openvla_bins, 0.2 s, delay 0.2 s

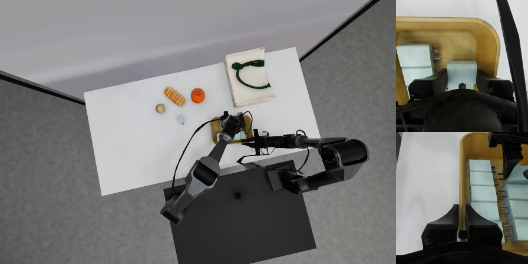R 263 60 828, -79 7 61, -9 -100 1, 8. L 156 -44 853, 0 -4 100, -9 -100 -4, 47. Camera 895, -1 -6 -100

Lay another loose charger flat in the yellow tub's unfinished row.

128 128 128 128 128 128 5 128 128 129 128 128 128 106
